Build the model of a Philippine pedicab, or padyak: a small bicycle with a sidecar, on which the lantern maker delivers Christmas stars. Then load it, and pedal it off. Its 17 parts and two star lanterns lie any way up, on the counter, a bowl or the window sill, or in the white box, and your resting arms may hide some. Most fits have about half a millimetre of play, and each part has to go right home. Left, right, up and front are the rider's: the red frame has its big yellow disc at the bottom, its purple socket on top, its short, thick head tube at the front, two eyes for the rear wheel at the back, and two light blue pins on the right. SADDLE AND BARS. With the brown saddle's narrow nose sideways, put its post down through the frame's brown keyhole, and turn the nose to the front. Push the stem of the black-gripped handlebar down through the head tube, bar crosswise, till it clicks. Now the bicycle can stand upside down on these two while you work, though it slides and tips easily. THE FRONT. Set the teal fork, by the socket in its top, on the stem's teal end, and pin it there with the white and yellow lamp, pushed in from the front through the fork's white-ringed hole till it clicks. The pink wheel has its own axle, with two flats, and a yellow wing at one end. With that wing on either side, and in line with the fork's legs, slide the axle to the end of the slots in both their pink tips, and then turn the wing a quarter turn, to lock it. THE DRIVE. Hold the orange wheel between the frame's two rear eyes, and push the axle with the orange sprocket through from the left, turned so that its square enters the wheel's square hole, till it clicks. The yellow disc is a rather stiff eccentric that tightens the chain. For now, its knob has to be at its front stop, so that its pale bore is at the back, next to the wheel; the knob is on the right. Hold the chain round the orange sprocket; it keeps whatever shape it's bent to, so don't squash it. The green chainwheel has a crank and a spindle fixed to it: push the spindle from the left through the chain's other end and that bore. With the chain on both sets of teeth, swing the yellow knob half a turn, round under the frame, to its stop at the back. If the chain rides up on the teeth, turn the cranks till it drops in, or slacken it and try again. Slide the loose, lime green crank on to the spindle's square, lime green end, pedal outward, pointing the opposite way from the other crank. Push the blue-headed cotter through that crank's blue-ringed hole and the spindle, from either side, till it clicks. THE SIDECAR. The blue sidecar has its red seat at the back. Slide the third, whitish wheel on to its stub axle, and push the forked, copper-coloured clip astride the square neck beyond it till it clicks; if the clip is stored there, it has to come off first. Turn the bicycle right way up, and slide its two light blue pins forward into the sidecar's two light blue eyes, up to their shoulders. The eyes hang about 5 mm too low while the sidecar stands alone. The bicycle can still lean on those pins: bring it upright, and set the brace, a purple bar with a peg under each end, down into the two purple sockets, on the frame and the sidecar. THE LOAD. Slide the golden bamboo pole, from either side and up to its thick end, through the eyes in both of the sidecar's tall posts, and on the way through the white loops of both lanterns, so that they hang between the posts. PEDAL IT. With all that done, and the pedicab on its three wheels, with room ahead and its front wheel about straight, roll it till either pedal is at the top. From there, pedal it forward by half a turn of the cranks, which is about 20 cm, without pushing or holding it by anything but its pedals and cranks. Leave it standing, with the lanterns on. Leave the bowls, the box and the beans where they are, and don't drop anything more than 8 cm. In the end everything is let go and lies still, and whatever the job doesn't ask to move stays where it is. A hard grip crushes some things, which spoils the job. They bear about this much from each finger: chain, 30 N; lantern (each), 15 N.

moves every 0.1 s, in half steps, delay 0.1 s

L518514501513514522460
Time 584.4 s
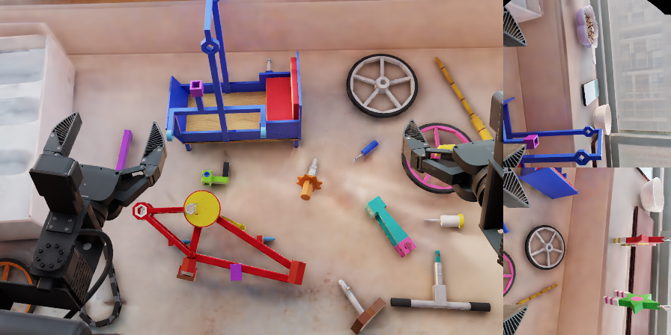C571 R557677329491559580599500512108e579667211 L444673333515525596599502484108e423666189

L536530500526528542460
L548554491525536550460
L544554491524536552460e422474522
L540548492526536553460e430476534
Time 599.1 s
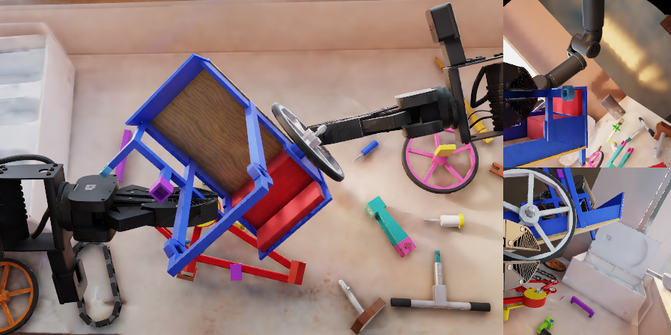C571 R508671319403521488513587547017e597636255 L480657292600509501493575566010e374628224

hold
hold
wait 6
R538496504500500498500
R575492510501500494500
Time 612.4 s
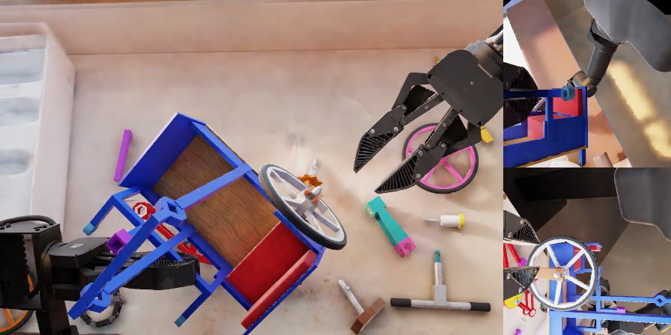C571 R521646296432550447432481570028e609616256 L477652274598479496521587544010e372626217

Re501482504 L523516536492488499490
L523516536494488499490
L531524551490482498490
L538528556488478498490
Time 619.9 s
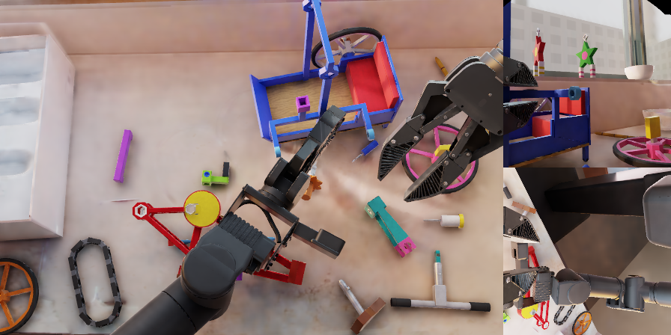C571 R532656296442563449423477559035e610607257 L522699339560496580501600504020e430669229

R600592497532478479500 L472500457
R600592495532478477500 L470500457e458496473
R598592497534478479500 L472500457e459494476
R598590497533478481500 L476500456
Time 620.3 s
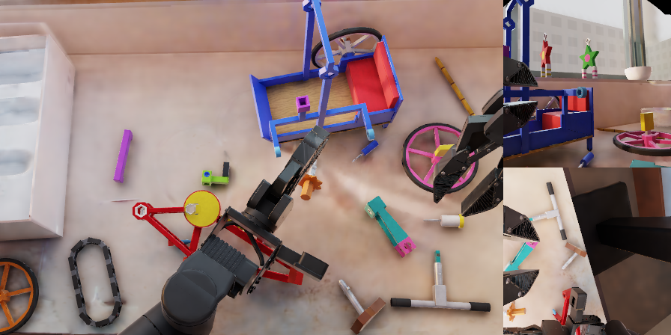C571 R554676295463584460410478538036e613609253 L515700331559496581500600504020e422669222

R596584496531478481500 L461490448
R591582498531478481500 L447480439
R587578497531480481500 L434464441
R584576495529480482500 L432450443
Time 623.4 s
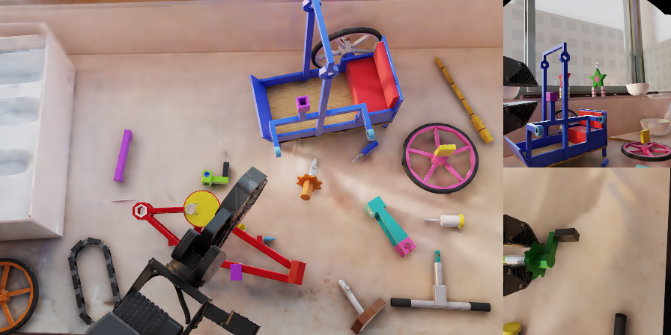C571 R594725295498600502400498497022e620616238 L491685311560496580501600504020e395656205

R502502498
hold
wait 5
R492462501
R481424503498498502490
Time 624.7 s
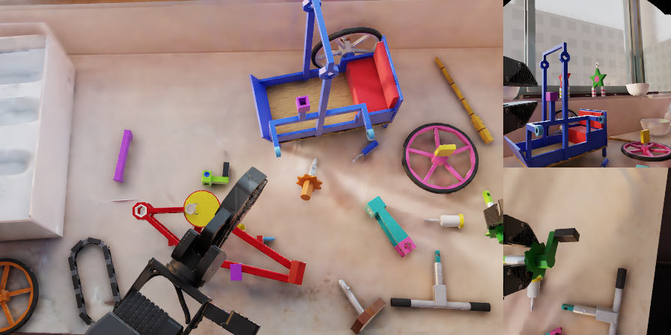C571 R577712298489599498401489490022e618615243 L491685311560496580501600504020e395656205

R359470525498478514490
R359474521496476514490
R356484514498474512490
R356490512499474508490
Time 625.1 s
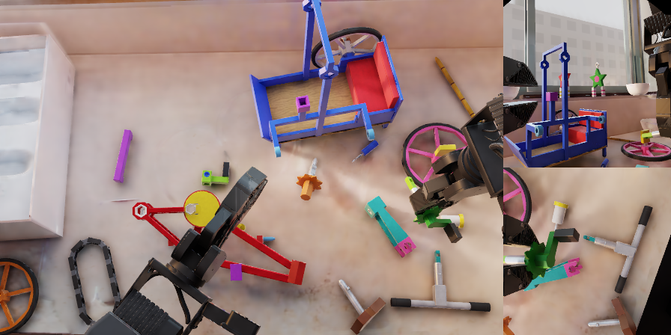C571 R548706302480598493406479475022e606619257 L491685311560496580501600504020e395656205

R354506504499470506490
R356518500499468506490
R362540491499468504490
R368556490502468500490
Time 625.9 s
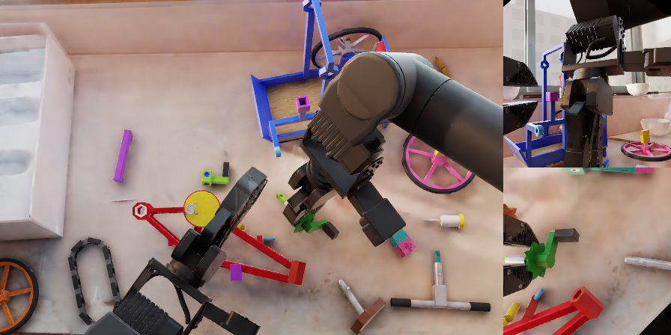C571 R504723302480597485421475445022e571628274 L491685311560496580501600504020e395656205

R498498500e503490505
R501498504
R500498502
hold
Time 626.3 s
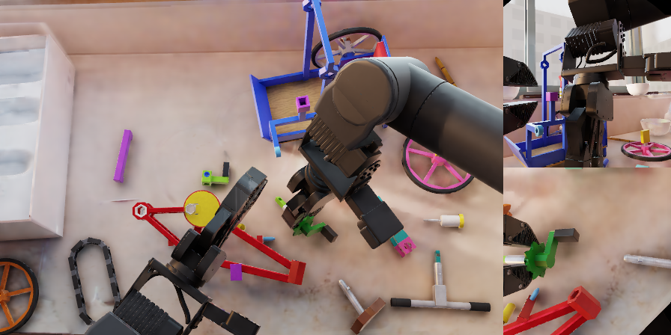C571 R504723301479597485421475445022e570628275 L491685311560496580501600504020e395656205

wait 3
R500504502
R500512502
R498514500500500502490
R497508495
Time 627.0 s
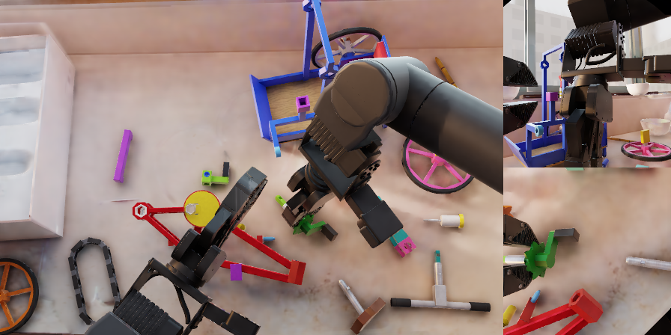C571 R504724302479597486421475445022e570628275 L491685311560496580501600504020e395656205

R499504496
R501502496
R501502496
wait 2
R500502498500500500514
R500502498500500500512
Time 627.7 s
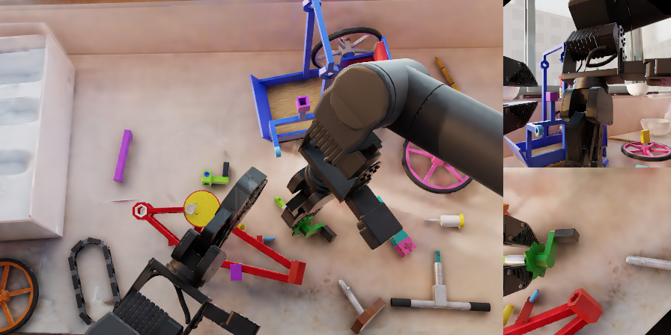C571 R504725302478597486421474445022e570628274 L491685311560496580501600504020e395656205

R500500500500500500510
hold
hold
hold
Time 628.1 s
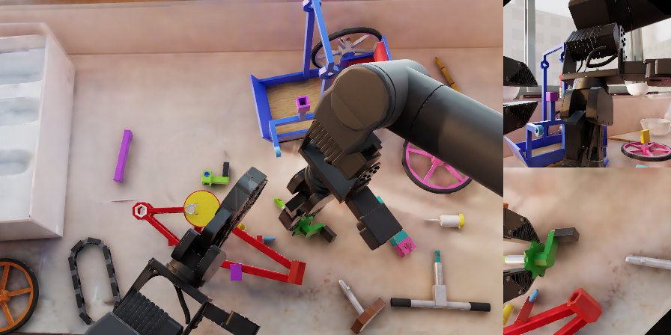C571 R504725301478597486421474445032e570628274 L491685311560496580501600504020e394655205

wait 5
R506478503 L491518493473502516511
R511456506 L480534483447502530511
R512442514 L477522476445504532508
R510442514 L481520477445506532500
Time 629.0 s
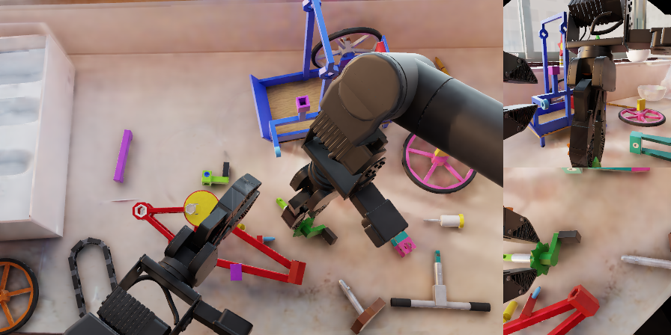C571 R506718302479597485421474445032e573626275 L488693307558533574482594472030e389650208

R537456510 L480520483447504532500
R566472508e557462497 L480516487449504531500
R548486505e541466498 L482518485449504531500
R519496505 L481516491448504533500
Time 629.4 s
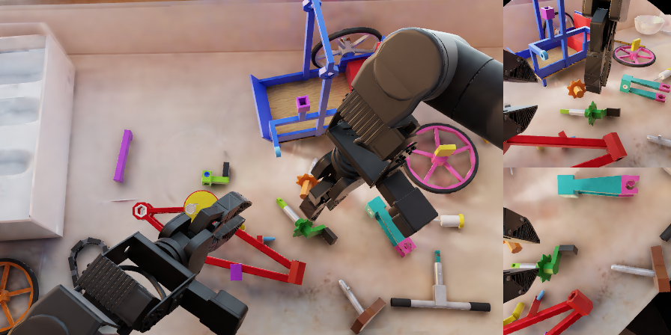C571 R513712303478596485421473445032e579621275 L483700301548571552462570440031e387648215

L484520487445504532500
L479524491442504536500
L492538497455502528500
Re501484504 L503548507471502516500
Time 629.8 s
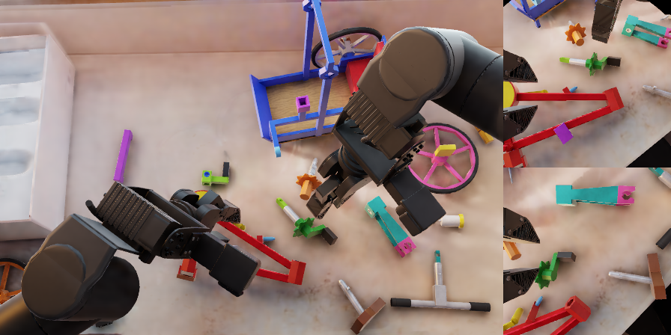C571 R514712303479597486421474445032e580619275 L478707296527595515447528420031e395652231

Re501484504 L504536499485502508500
R504498501 L501510504
R500500500
hold
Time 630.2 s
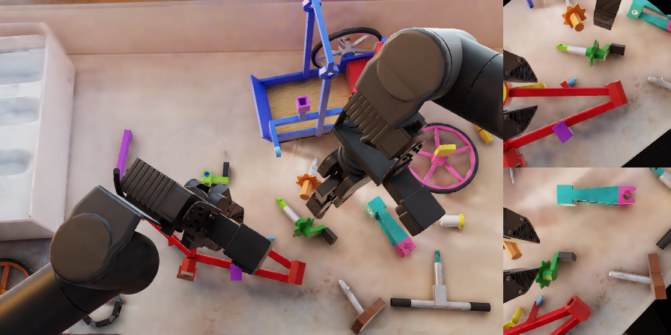C571 R514712303479597486421474445032e580618275 L478712296522597505445517418031e400654237

hold
hold
hold
hold
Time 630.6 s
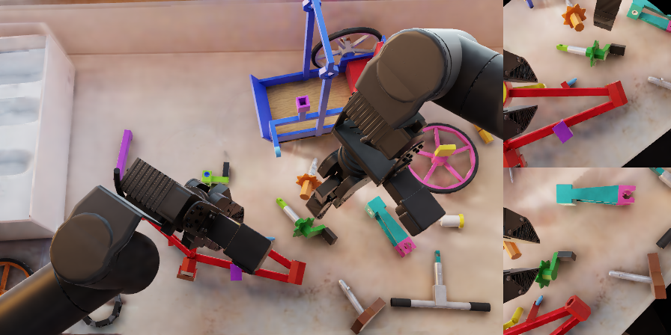C571 R514712303478597486421474445032e580618275 L478712296522597505445517418031e400654237

hold
hold
L504512501
L506520501
L506522501
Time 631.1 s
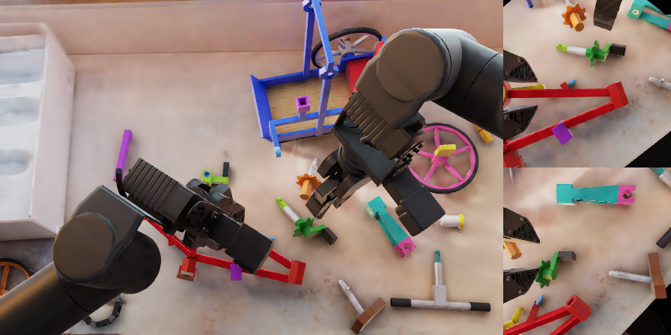C571 R514712303478597486421474445032e580617275 L478713297522597506445517418031e401654237

L502514500
L502512498
L504512499
L504516499e501496508
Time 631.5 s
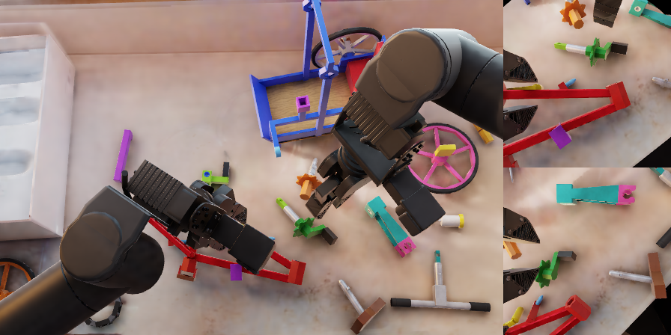C571 R514712303478597486421474445032e580617275 L479716297522597506445517418031e401655237

L504516499e499496508
L500514500
L500508500500500502469
L500504500500500502469
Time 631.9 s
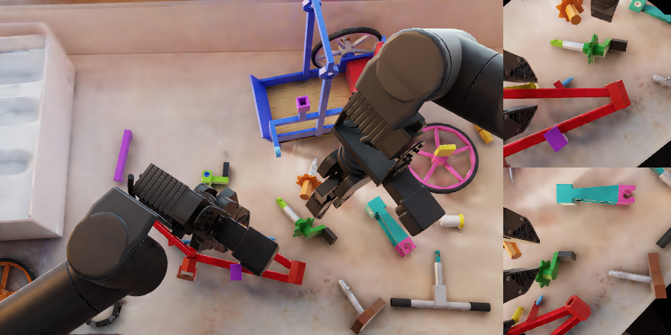C571 R514712303478597486421474445032e580617275 L480719297522597506445517418022e402655238

L500502500500500500479
L498502498498500500483
L498502498498500500483
L498502498500500500483
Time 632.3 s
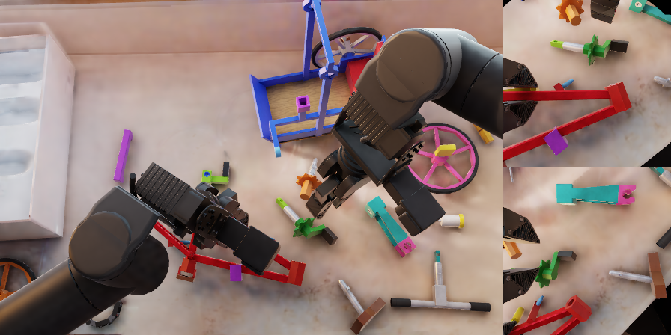C571 R514712303478597486421474445032e580617275 L480719297522597506445517418017e402655238

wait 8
L498502498498500500514
L498502498498500500512
L498502498500500500510
hold
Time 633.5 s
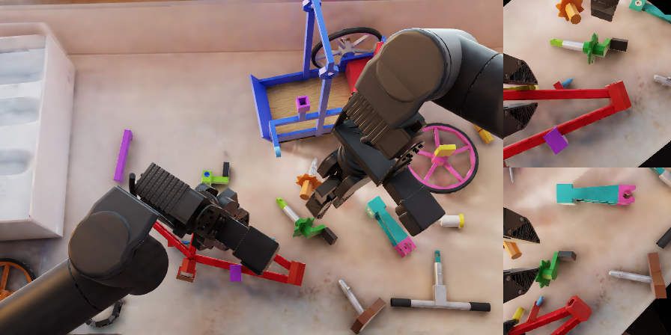C571 R514712303478597486421474445032e580617275 L480719297522597505445516418026e402655238

hold
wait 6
L494476499
L490450498
L488438502
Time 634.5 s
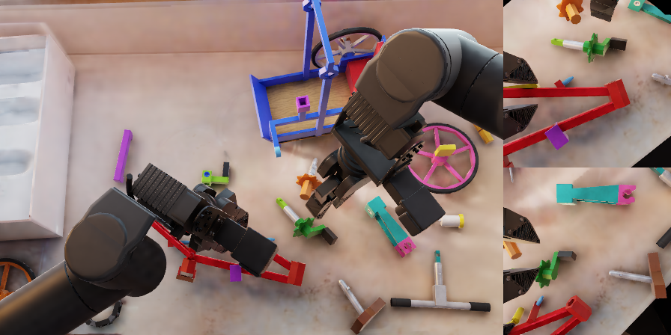C571 R514712303478597486421474445032e580617275 L479716296522598505445516418028e401654238

L488438500
L494464501
L500488502e495492509
Le497494508
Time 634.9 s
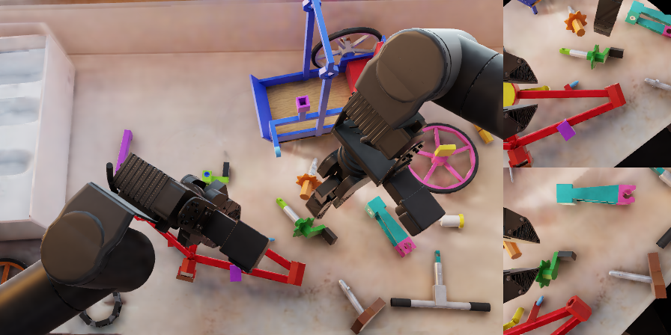C571 R514712303478597486421474445032e580617275 L477707296522597505445517418028e398652239

hold
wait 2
L500502498
L501504496
L500512498
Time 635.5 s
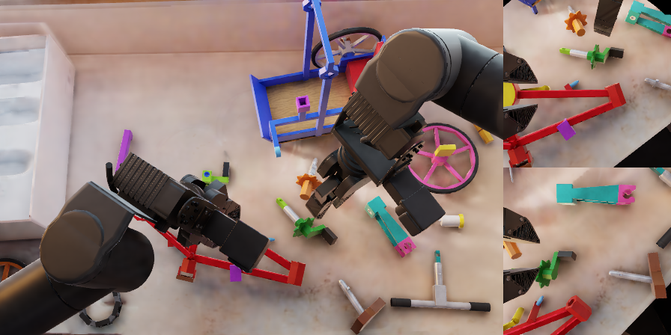C571 R514712303478597486421474445032e580617275 L477707296522597505445517418028e398651239

L502516498
L500518498
L504516499e498494510
L504516501e498492512
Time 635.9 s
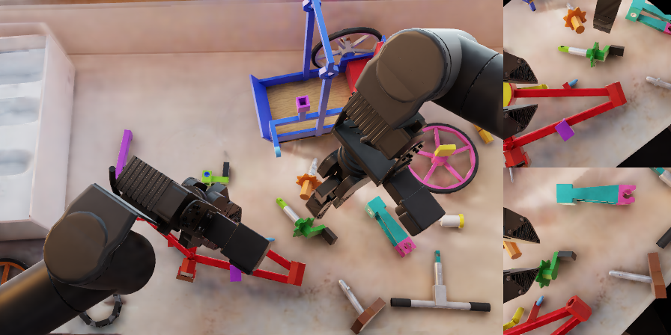C571 R514712303478597486421474445032e580617275 L478710296522597505445517418028e398651239

L500514502
L498510502
L498504502
hold
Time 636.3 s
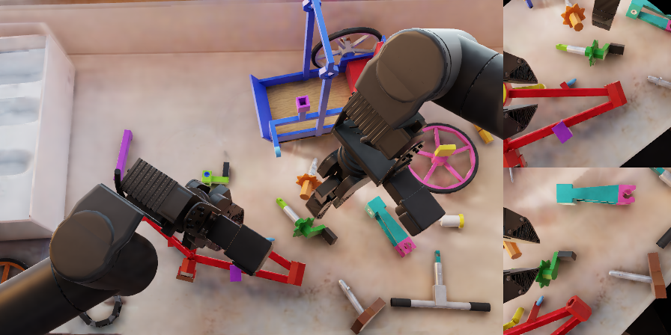C571 R514712303478597486421474445032e580617275 L478712296522597505445517418028e398651240

hold
L502514500
L504522501
L506524499
L504514499
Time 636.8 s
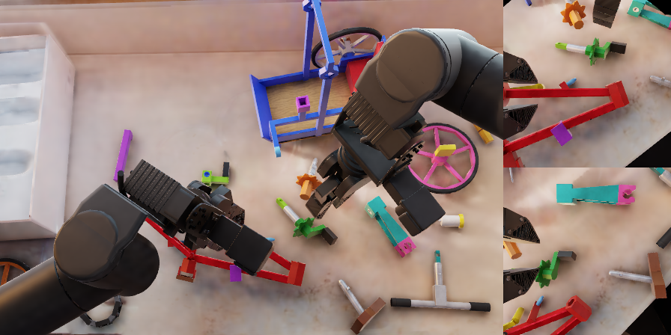C571 R514712303478597486421474445032e580617275 L478714296522597505445517418028e398651240

L502512498
L504514501
L504516499
L504514499
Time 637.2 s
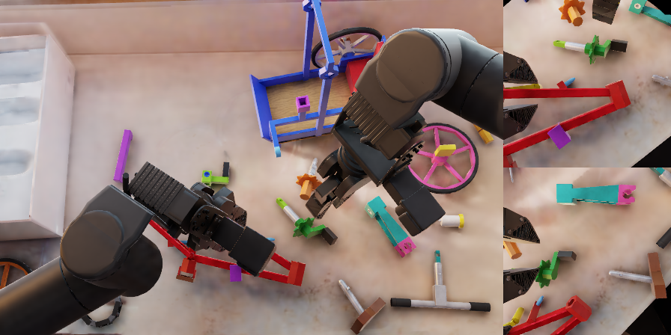C571 R514712303478597486421474445032e580617275 L479717297522597505445517418028e399652240

L504516499
L502510500500500500472
L500504498500500500472
L500502498500500502481
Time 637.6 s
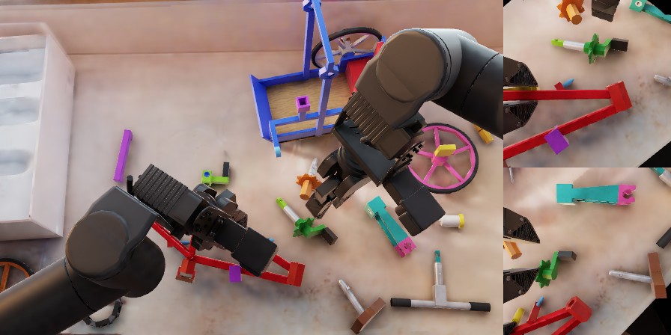C571 R514712303478597486421474445032e580617275 L480719297522597506445517418018e400652240

L501502496498500502484
L501502496498500500484
L501502496500500500484
L498502498
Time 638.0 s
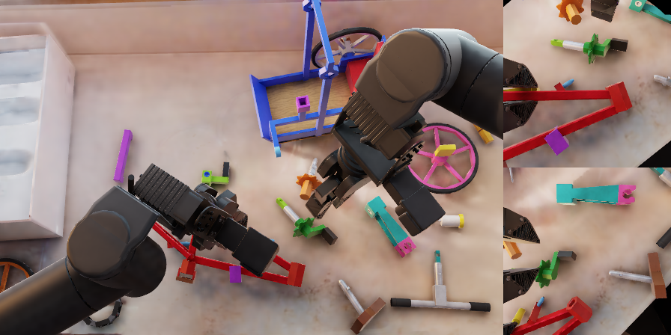C571 R514712303478597486421474445032e580617275 L480719297522597506445517418017e400652240

hold
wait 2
L498502498498500500514
L500502498498500500512
L500502500500500500510
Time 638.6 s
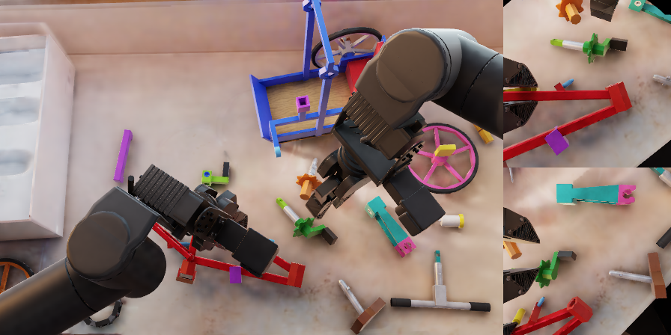C571 R514712303478597486421474445032e580617275 L480719296522597505445517418021e400652239

L501498504
L501498504
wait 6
L494474499
L488450496
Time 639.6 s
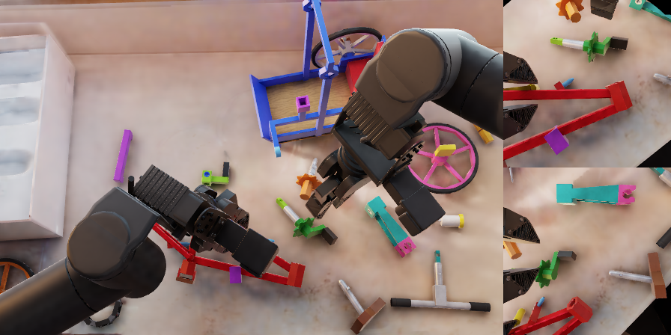C571 R514712303478597486421474445032e580617275 L479719296522597505445517418028e399652239

L488440500
L488440498
L492464499
L498488502
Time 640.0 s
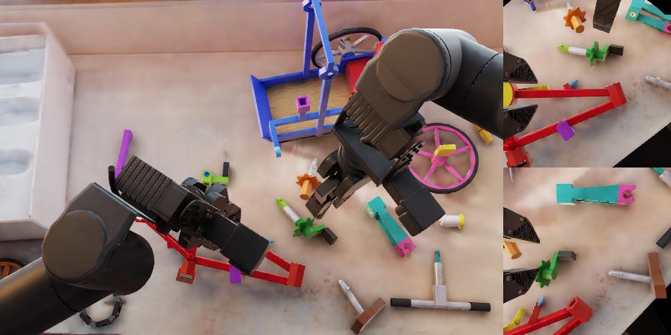C571 R514712303478597486421474445032e580617275 L477708296522597505445517418028e397650240

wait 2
L499504496
L499506492
L501512494
L503516496
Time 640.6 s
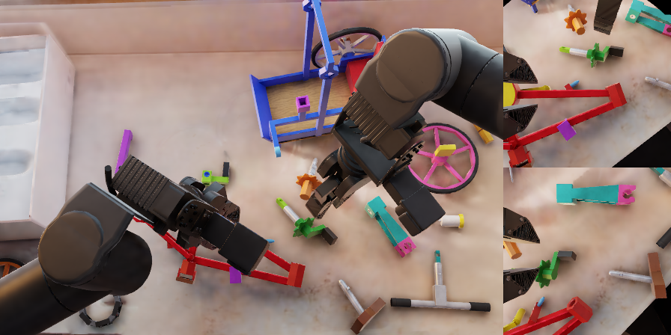C571 R514712303478597486421474445032e580617275 L477708296522597506445517418028e396649240

L502518498
L505518497
L505518497e503496509
L505514497e500496510
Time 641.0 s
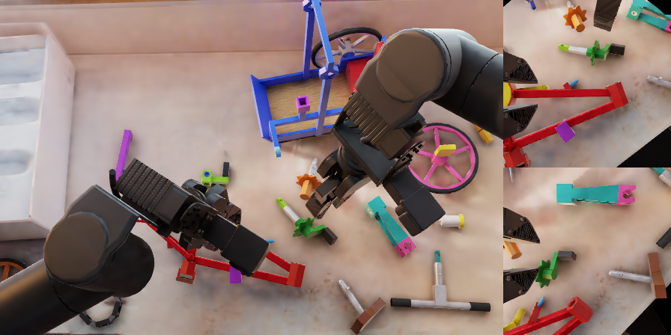C571 R514712303478597486421474445032e580617275 L478711295522597506445517418028e397650240

L498508500
L498504500
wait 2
L502514500
L504522501
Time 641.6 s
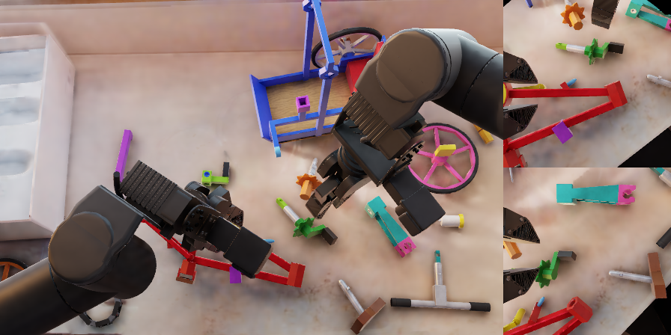C571 R514712303478597486421474445032e580617275 L478713296522597506445517418028e397649240

L506522499
L505514497
L504512499
L506514499
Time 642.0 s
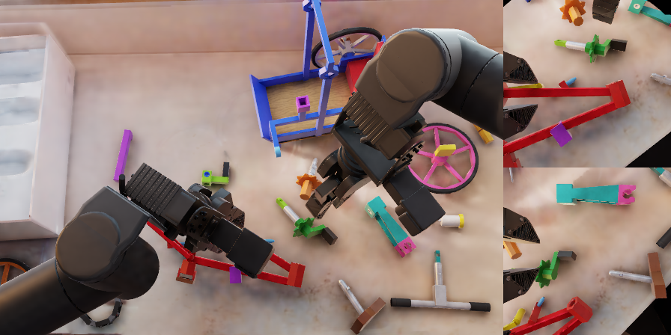C571 R514712303478597486421474445032e580617275 L478716296522597506445517418028e397650240

L506516499
L505516497
L504516499
L504510499
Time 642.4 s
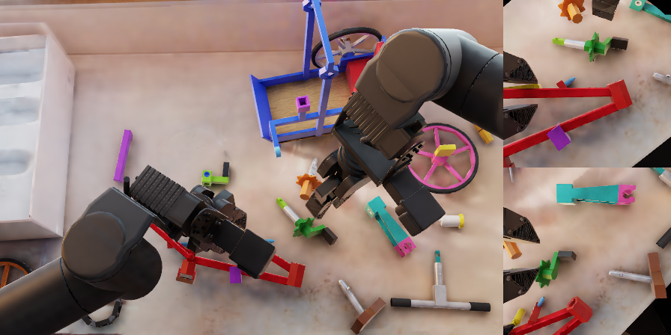C571 R514712303478597486421474445032e580617275 L479718296522597506445517418028e398651240

L504504499500500500472
L502502498500500500472
L503502494498500500481
L501502494498500502484
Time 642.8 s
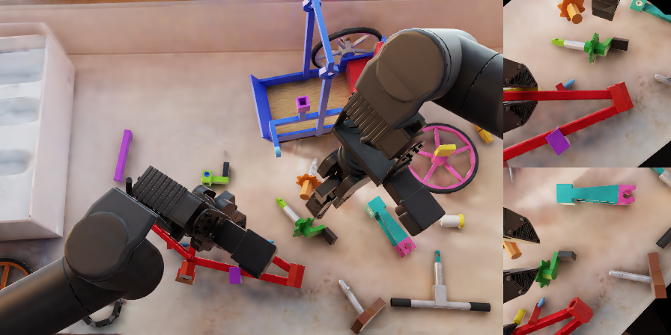C571 R514712303478597486421474445032e580617275 L479719297522597506445518418017e399651240

L501502494498500502484
L501502496500500500484
L501502496
L501502496
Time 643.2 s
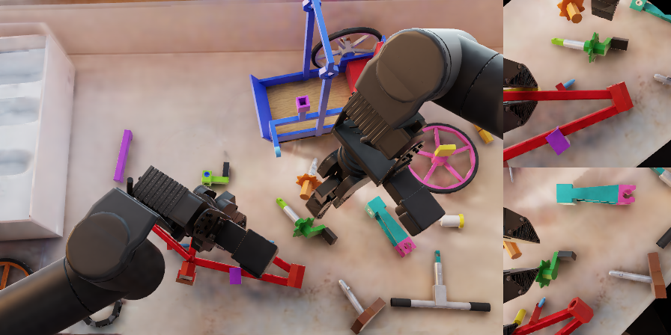C571 R514712303478597486421474445032e580617275 L479719296522597506445517418017e399651240

L499502496
L499502496
L500502498
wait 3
L498502498498500500514
L498502498498500500512
L500502498500500500509
L499498504
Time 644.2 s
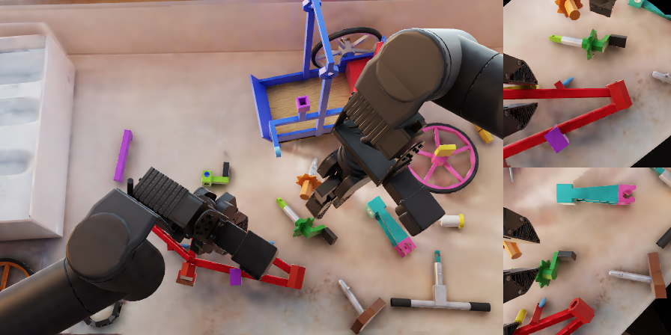C571 R514712303478597486421474445032e580617275 L479720295522598505445516418026e399651240

L501496504
L499496504
L499498504
hold
hold
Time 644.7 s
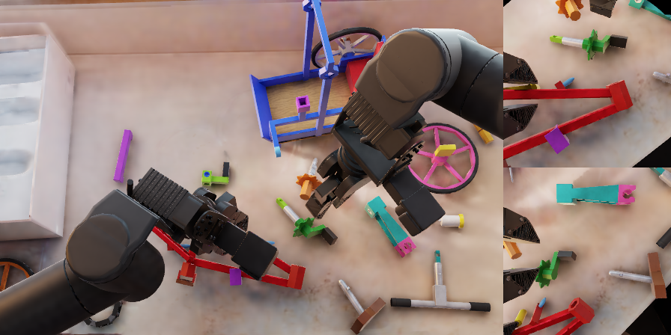C571 R514712303478597486421474445032e580617275 L479720296522597505445517418027e399651240

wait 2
L494476499
L490452498
L488438500
L488438500
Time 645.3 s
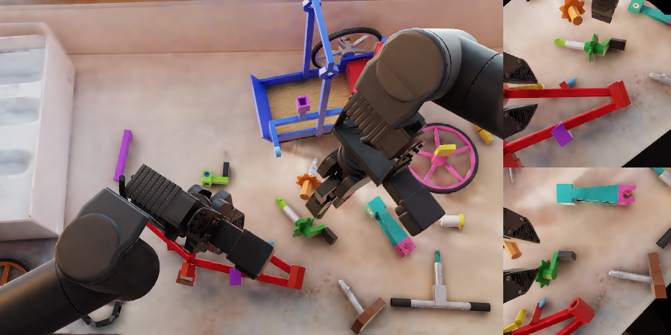C571 R514712303478597486421474445032e580617275 L478713295522598505445516418027e397650240

L494464501
L500488502
hold
hold
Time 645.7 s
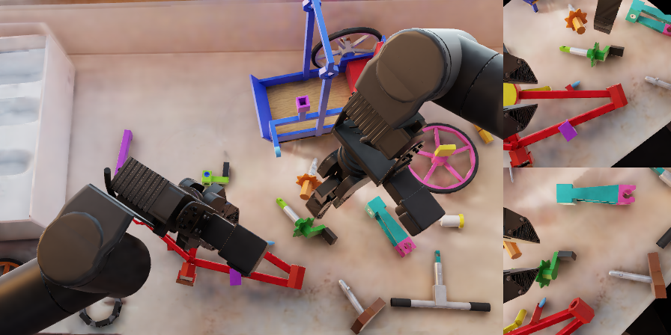C571 R514712303478597486421474445032e580617275 L477707295522597506445517418027e395648241

L501502496
L503506492
L503512494
L505516497
L504518499
L504518499
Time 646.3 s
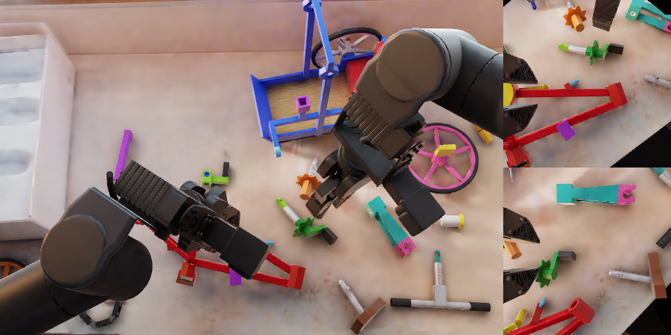C571 R514712303478597486421474445032e580617275 L477709295522597506446517418027e395648240

L504516499
L504512499
L504508499e501496508
L502504500e501496508
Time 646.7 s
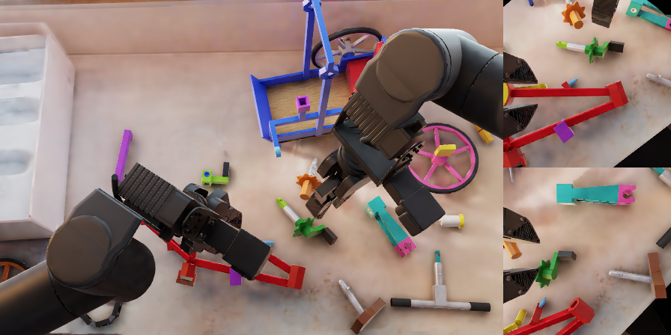C571 R514712303478597486421474445032e580617275 L478712294522597506445517418027e396649240

hold
hold
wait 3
L502514500
L504522501
